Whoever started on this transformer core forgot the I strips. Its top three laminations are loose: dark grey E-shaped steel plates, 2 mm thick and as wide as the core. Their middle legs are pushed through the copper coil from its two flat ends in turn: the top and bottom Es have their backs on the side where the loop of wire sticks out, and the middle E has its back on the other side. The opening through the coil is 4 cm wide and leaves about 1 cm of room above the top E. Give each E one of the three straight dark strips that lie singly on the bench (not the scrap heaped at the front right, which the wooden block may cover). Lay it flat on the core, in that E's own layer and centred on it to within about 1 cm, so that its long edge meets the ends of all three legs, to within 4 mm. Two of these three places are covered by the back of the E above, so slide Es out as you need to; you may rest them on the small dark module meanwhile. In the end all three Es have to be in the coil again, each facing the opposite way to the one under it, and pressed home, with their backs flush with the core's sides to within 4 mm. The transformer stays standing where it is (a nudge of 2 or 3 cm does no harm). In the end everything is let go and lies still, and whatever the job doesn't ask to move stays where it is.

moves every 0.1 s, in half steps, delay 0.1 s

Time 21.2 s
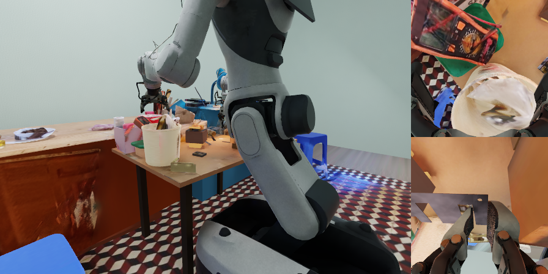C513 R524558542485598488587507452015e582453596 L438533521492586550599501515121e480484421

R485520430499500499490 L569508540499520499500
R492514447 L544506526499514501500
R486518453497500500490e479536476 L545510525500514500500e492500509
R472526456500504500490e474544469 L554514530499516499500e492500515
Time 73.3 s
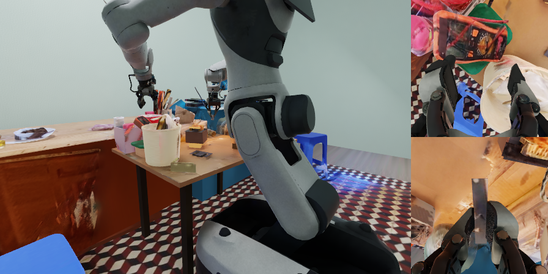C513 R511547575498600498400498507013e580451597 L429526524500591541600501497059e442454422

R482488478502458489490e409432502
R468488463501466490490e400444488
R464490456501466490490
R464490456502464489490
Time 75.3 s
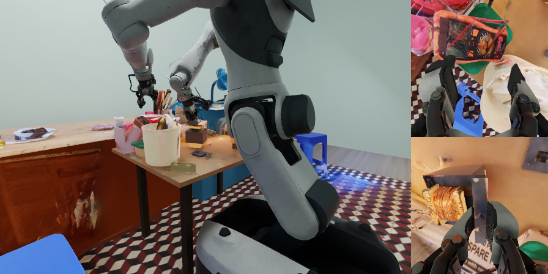C513 R486552540529593522464532412013e514433548 L429526524500591541600501497059e442454422

R498512485498496496490
R495510490500496497490
R495510490501494499490
R495510487501494499490
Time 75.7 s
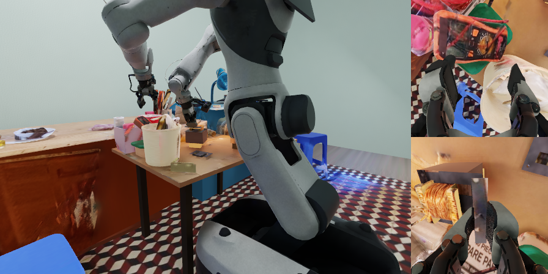C513 R484554539529592525469534411013e515438546 L429526524500591541600501497059e442454422

R498508487
R499504489
R500502494
R498500496
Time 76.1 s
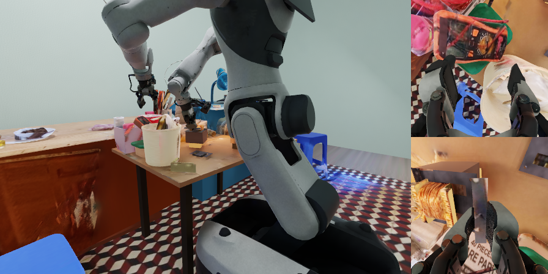C513 R484555538529592526471534411013e515441545 L429526524500591541600501497059e442454422

R501500496
R501500496
hold
hold
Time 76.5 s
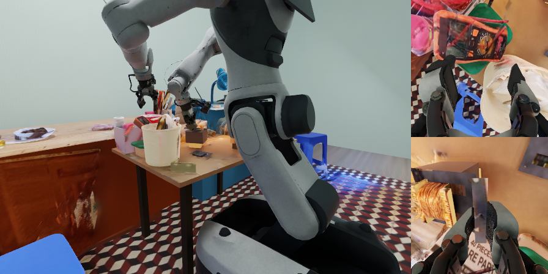C513 R484555538529592526471534411013e515441545 L429526524500591541600501497059e442454422

hold
R504508520
R506518541
R506522541
R506520527
R503512508e508516512
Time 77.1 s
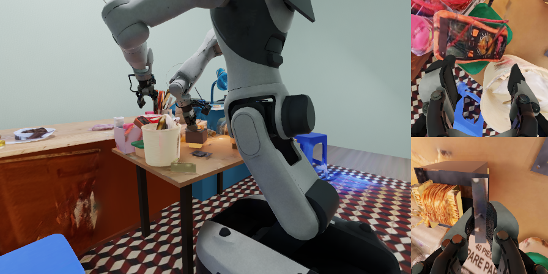C513 R485558543529592525471534411013e516442547 L429526524500591541600501497059e442454422

R502504504e506510511
R503502497497504500515
R503500500499502499515
R501500501500500500511
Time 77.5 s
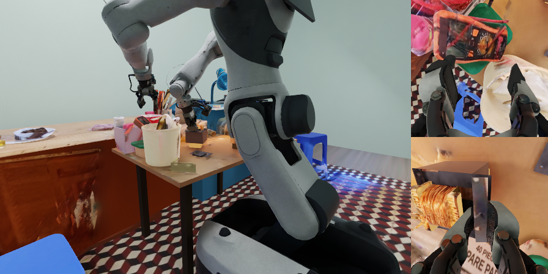C513 R485559544529592525471534411014e517444549 L429526524500591541600501497059e442454422

hold
hold
hold
hold
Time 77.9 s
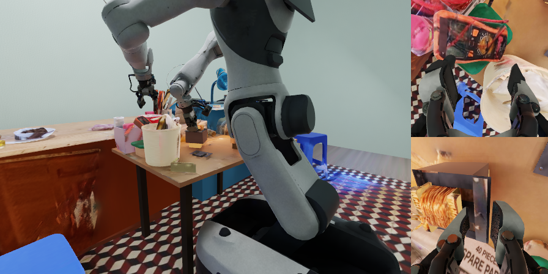C513 R485559544529592525471534410025e517444549 L429526524500591541600501497059e442454422

R498488496
R497476489
R507470469492514503500
R519468452485528505500
R530472455482532505500
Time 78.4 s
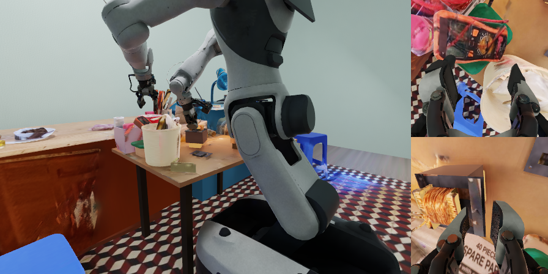C513 R486556541529593523467532411025e517441551 L429526524500591541600501497059e442454422

R532476464482532508500
R537478468482534508500
R537478477485534508500
R536480481488532508500
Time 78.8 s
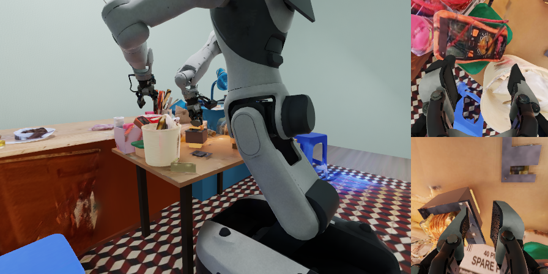C513 R493551531526596501442517421025e522437566 L429526524500591541600501497059e442454422

R537480480488532508500e540490560
R522488488501562501500
R508494500517590494500
R504500501522606490500
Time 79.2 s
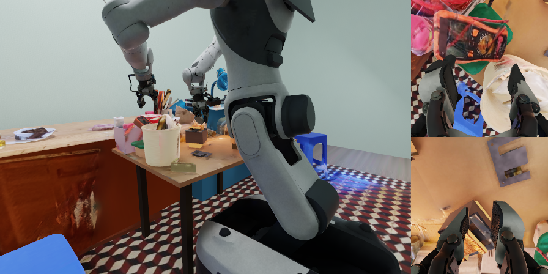C513 R498548528521597491422511439025e528436575 L429526524500591541600501497059e442454422

R507500501526618486500e488482489
R512500508532628483500e491488492
R511500512533632481500e500504500
R513500509532628480500
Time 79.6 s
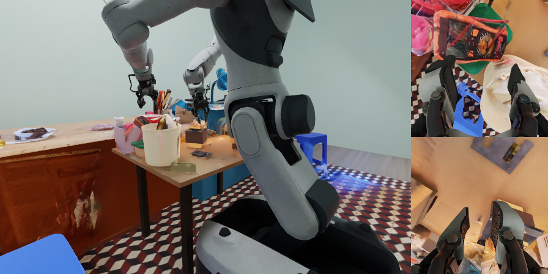C513 R497548526518598489402519501025e528435575 L429526524500591541600501497059e442454422

R510500501525612485500
R503500497522600490500
R503502497521598492500e529546516
R504502496519600491500e535554515
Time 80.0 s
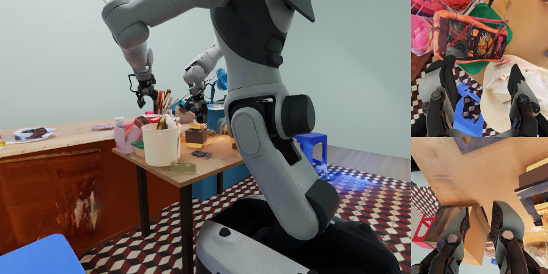C513 R497547528520598493449516585025e531440577 L429526524500591541600501497059e442454422

R508502491517602491500
R503502494519600491500
R501502496519598491500
R503504503521600492500
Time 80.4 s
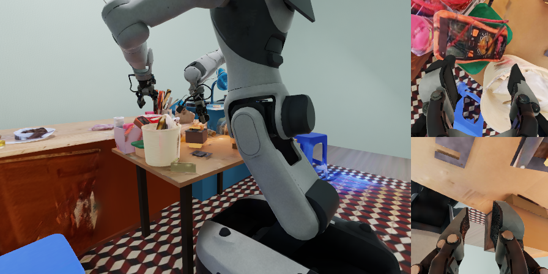C513 R497547528521598493523502597025e536448579 L429526524500591541600501497059e442454422

R503504494510556495500
R499502516524578492500e434394475
R497500524535608488500e452418478
R500502530542634484500e467442483
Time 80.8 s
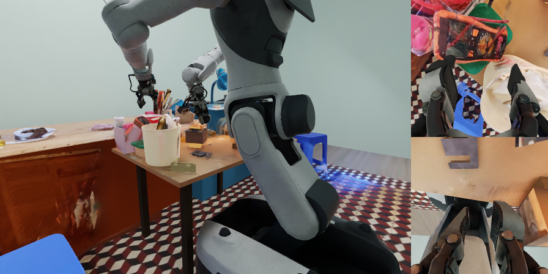C513 R497547523521597486556500583025e533443578 L429526524500591541600501497059e442454422

R507502534547656478500e469448483
R516502539551676471500e475456486
R531524531544662472500e490484493
R545546522534648474500e504514501
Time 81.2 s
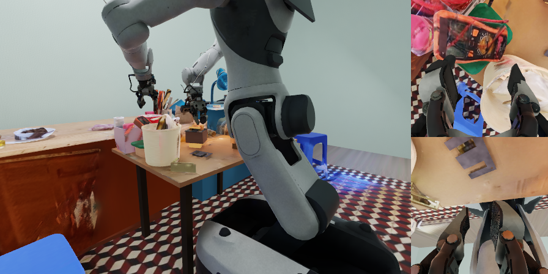C513 R492548520513597481588497548025e530440576 L429526524500591541600501497059e442454422

R561566510526628477500
R569578495516600485500e529562507
R561578474504560498500
R535566459498536509500
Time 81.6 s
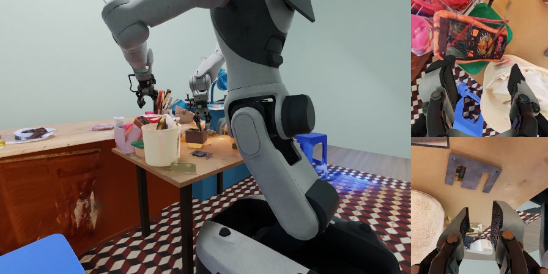C513 R497559520505599485598492480025e533446577 L429526524500591541600501497059e442454422

R525558461496530510500
R521552465498526509500
R520542475500518506500
R515534481500514506500e522542490
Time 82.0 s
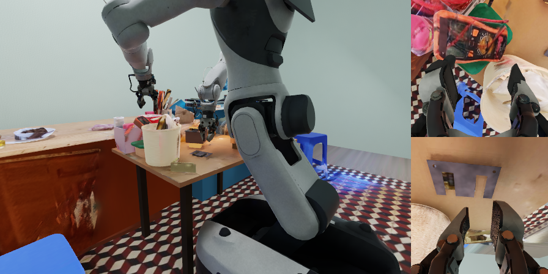C513 R500569514494599484592499460025e537456576 L429526524500591541600501497059e442454422

R509530484500512506500e522538490
R512526487500510503500
R509520490501508501500
R507516493501506501500
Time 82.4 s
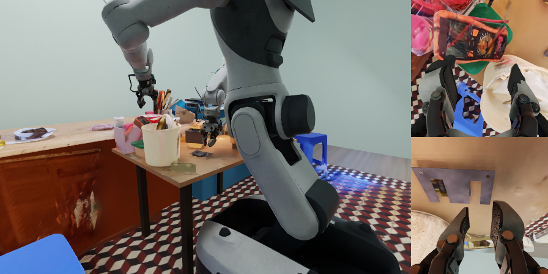C513 R502574511489598485588503452025e541462573 L429526524500591541600501497059e442454422

R504514493499504501500
R505514491499504501500
R505514494501504501500
R507514493501504501500
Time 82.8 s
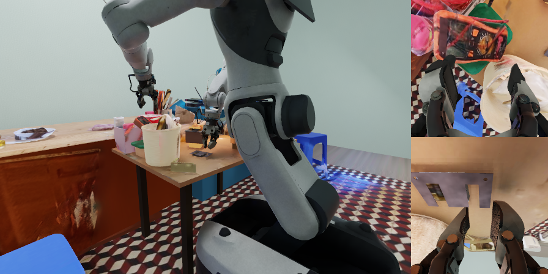C513 R502577510486598486585504448025e542465572 L429526524500591541600501497059e442454422

R504510493
R505506494
R503502497
R503502497
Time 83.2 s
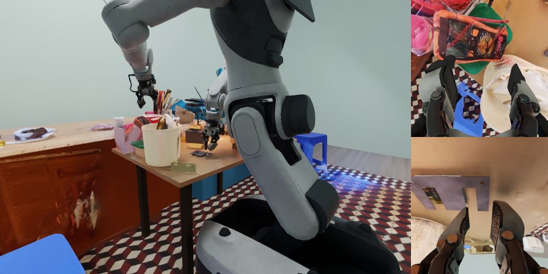C513 R502579509485598486584505447025e542466571 L429526524500591541600501497059e442454422

hold
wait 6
R501522501497502503500
R502544504492502506500
R506536505
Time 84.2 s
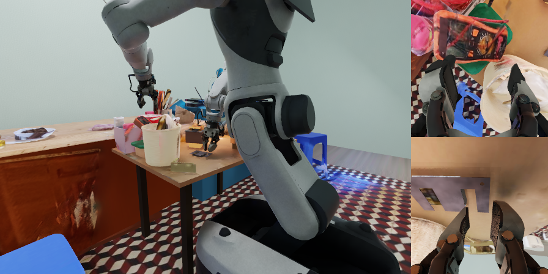C513 R502581509483597484584506446025e543467571 L429526524500591541600501497059e442454422

R509520508
R501506501
hold
R500500500500500500474
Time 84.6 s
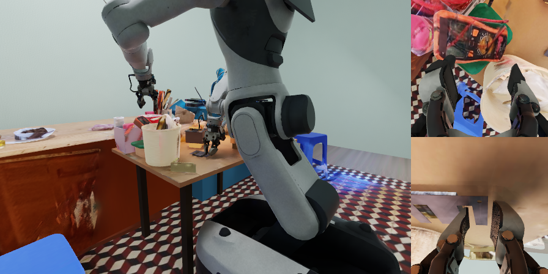C513 R503585510482597483584506446025e544470570 L429526524500591541600501497059e442454422

R501500499500500500474
R501500499500500500484
R501498499500500500484
R500498500500500500484
R500486500
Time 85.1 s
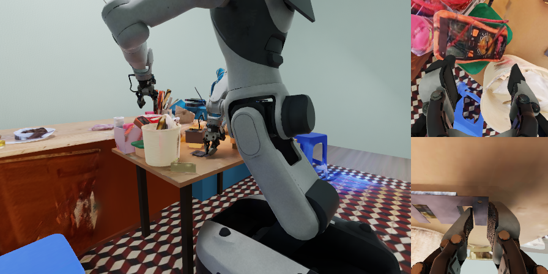C513 R503585509482597483584506446016e544469570 L429526524500591541600501497059e442454422

R501472501
R489452512501496499490
R477438522503492497490
R470440524503492500490e503472530
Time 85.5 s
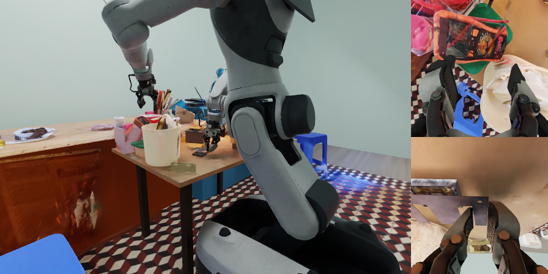C513 R503580509484597483585505447016e544467572 L429526524500591541600501497059e442454422

R480442531503494500490e514474535
R493438534501494499490
R492434539503492500490
R499436545503494500490
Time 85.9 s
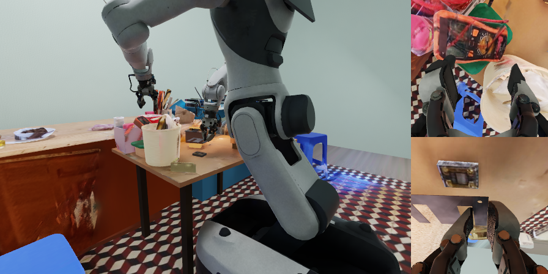C513 R500567515486598484588505453016e545459580 L429526524500591541600501497059e442454422

R511438548501494501490
R518440551501494501490e542462549
R512460538e536478532
R515468540
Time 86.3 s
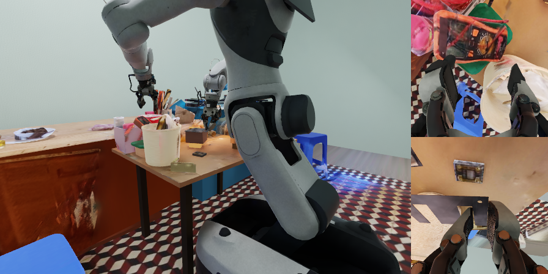C513 R502555523487598484591505458016e550451588 L429526524500591541600501497059e442454422

R525464550501496499490
R529460564
R518474543e544478526
R521486546500500500490e551486524 L516506506500502500500
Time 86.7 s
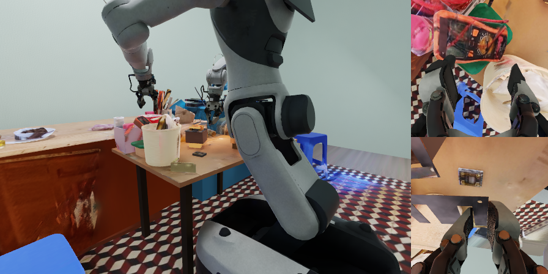C513 R507549532487598484591505460016e557445594 L429526524500591541600501497059e442454422

R532488554499498501490 L529510513500504500500
R537488569 L542512516499506499500
R525492544 L529508510
R522496544500500500490 L538512515500506500500
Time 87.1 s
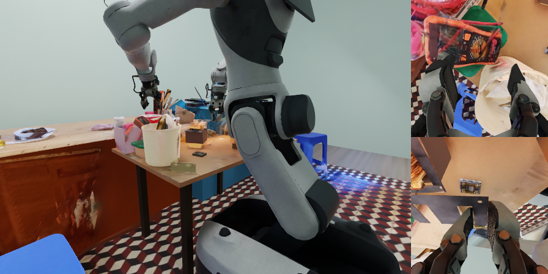C513 R513547541487598483592506461016e568441599 L433528526501592540600501495059e443456424

R532498554 L553520521499508501500
R540502572500500500490e573486512 L572524528497510497500
R525500544e548496506 L546514518499506499500
R522504544 L542516516499506499500
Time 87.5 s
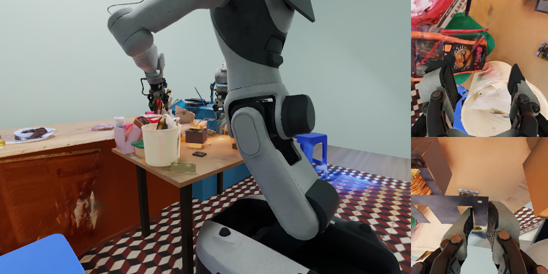C513 R519547551487598483593506463016e578438601 L443531529503592539600501490059e444459428

R528506552500498500490 L550524519497508500500
R539510570 L564530525497510500500
R528506552e547496499 L546522518497506500500
R512516552500500500490e530506497 L545528516499506499500
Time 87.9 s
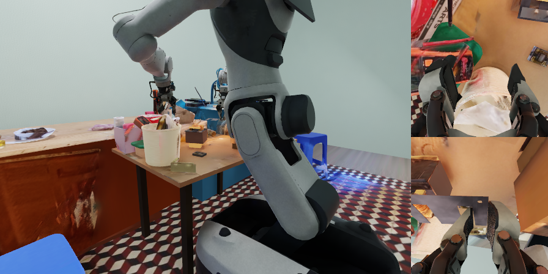C513 R524548561487598482593506464016e586436601 L452535533504593538599502485059e446463432

R500526557 L549540517497508500500
R499532569500500500490 L560548520496508499500e527536533
R474532552 L553552519497508497500e530534530
R451530536499498499490 L546558515499508499500
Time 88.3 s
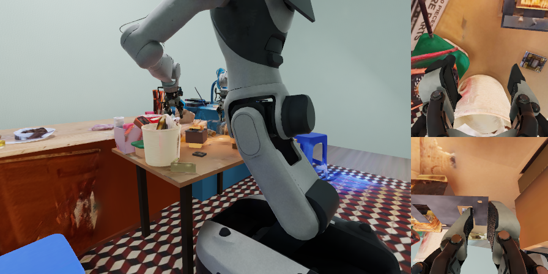C513 R524553572487597481594506465016e587437601 L461543537505593536598502480059e449468438

R437526522 L537558512497508500500
R454518518 L531540507499506499500
R461512508e474522493 L522532506499504499500
R460508502500498500490e474522493 L516534503
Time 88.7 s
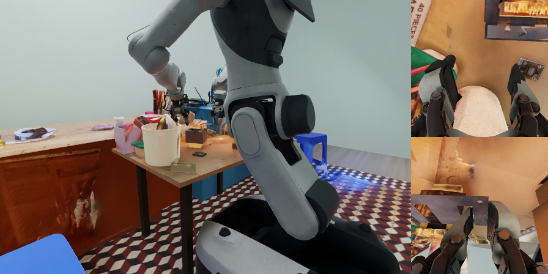C513 R515558577488597480594505466016e578441600 L467552539507594534597501476059e453472442

R460506502 L519534503500504500500
R470506500 L516528503
R476504500 L514522502
R479502500499498501490 L511516502499502499500
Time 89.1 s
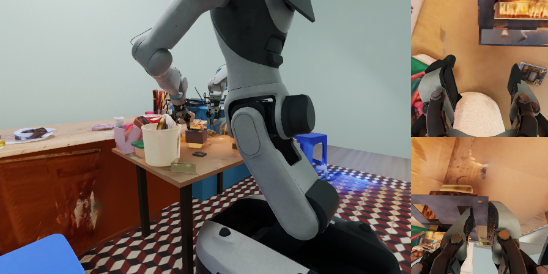C513 R508560577488597480594505467016e573444599 L469558540507594534597502474059e455473444

R482502500 L510514501
R486502501 L509512502
R487502499 L509512505500502500500
R487500499 L510512504
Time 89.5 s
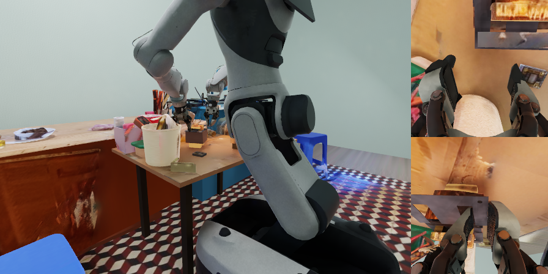C513 R505560578487597480594506468016e571445598 L470560540508594533596501473059e456474445

R487500499 L509512502
R490500499 L507508501
R496500499 L507504501
L506502503
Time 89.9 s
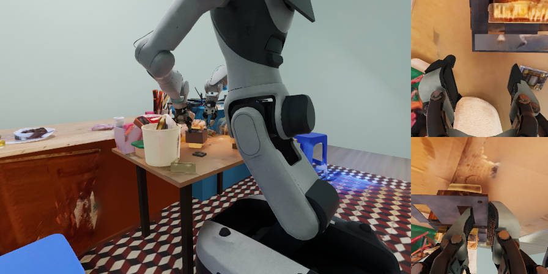C513 R503561578487597480594506468016e569445598 L471562540508594533596501473059e457475446

L504502501
L504502501
L504500501
L504500501
L504500501
L504502501
L504502501
L504500501
L504500501
L504500501
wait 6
R498500496 L501502501
R497500492 L500504503
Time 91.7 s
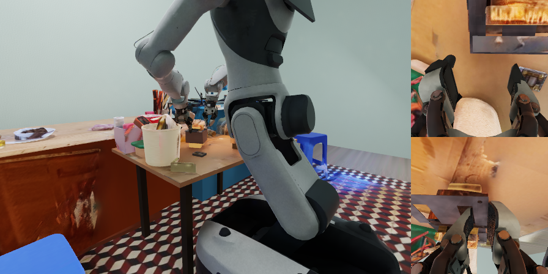C513 R503561577487597480594506468016e569445598 L472562540508594533596501473059e457475446

R495502487 L500506503
R495502485500498500490 L500508503
R496500486 L499506504
R495500487 L499506504
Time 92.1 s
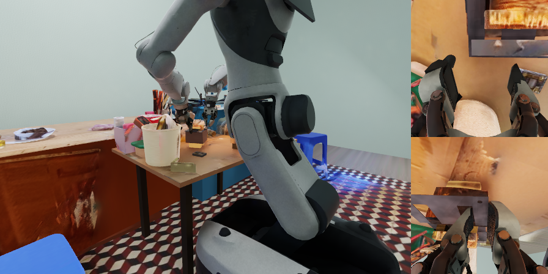C513 R502561575487597479595505468016e568446597 L472563541508594533596501473060e457475447

R495502487499498501490 L499506504
R495502487 L499506504
R495502487 L499506504
R497500489 L497504503
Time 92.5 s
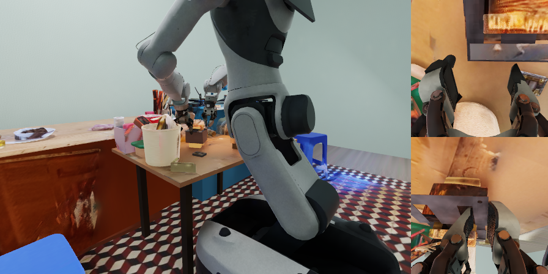C513 R502561573487597479595506469016e568446597 L473564542508594533596501473060e458476448

R497500489 L499502507
R497500489 L500500508
R495500487 L499498510
R497500489 L497500506
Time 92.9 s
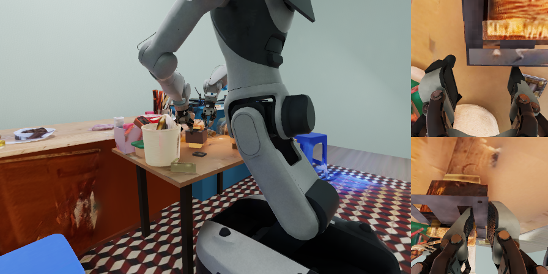C513 R501561571487597479595506469016e567446597 L473565543509594533596501473060e459476449

R497500489 L497500506
R497500489 L499500507
R495500487 L498500509
R495500487 L499500507
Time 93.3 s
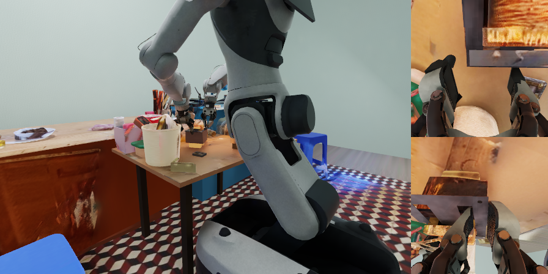C513 R501561569487597479595506469016e567447597 L473565544509594533596501473060e459476451

R495498487 L499500507
R495498487 L499500507
R494500486 L496500507
R497500489 L496500504
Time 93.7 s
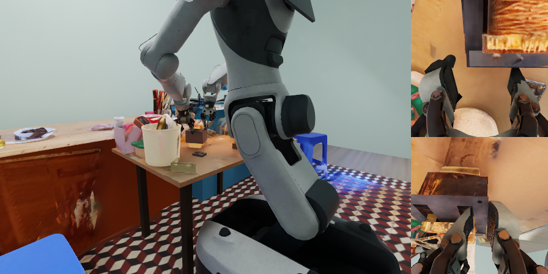C513 R500561567487597479595506469016e566447596 L474565545509594533596501473060e459476452

R498500490 L497498503
R497500492
R497500494
hold
